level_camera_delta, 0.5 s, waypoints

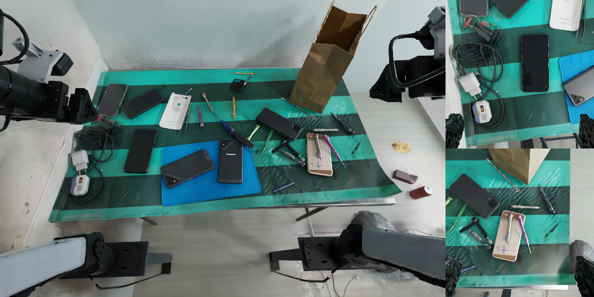R 359 300 298, -1 88 48, 100 -1 5, 94. L -313 346 267, 4 93 36, 100 -2 -8, 94. Camera 609, 1 88 48, 100 -1 0

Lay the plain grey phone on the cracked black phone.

L626604498492567519500
